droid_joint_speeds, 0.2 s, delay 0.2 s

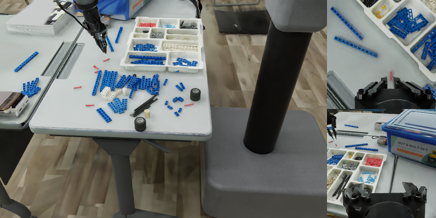R joints -125 68 70 136 31 -27 -25, 290 -334 122, 78 19 -60, 23 -97 -1, 88. L joints 151 87 -84 -41 -35 -14 67, 593 4 39, -13 -15 -98, -74 68 -1, 12. Camera 326 934 568, 5 -77 -64, -100 -7 0

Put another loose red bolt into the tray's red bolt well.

[0.00, 0.00, 0.00, 0.00, 0.00, 0.00, 0.00, 0.00, 0.12, 0.00, -0.23, 0.16, 0.26, -0.11, 0.15, 0.86]
